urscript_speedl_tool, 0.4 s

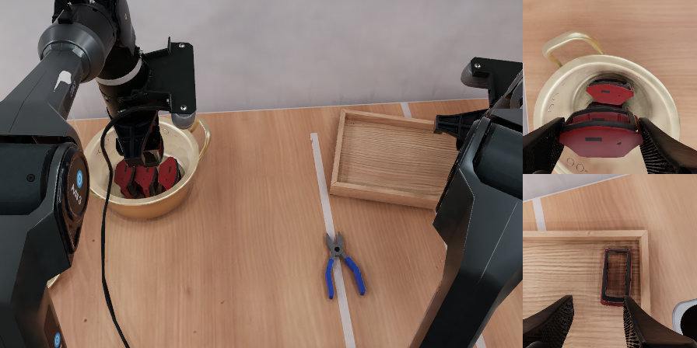R 317 644 544, 5 91 41, 98 3 -19, 45. L -151 598 519, 10 99 11, 11 10 -99, 62. Camera 713, 0 79 61, 100 0 0

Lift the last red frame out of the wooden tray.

speedl(in_tool([0.022, 0.020, 0.013, -0.01, 0.02, 0.03]), a=5) # right
rq_move(141) # right
speedl(in_tool([-0.011, 0.000, 0.006, 0.00, -0.06, 0.07]), a=5) # left
rq_move(115) # left
